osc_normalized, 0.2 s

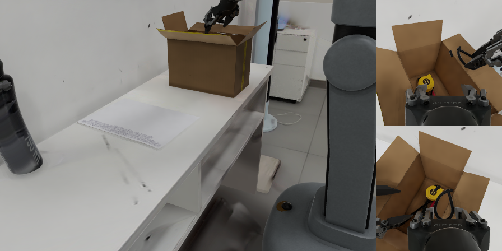R 457 -74 450, 38 18 -90, 43 -90 0, 44. L 432 19 432, 52 -48 -70, -51 -84 19, 73. Camera -9 1011 642, 43 -77 -47, -88 -48 -2

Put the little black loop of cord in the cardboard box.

[-0.048, 0.214, -0.151, -0.047, 0.034, -0.157, 1.00, -0.145, 0.062, 0.111, -0.141, -0.158, -0.223, -0.44]
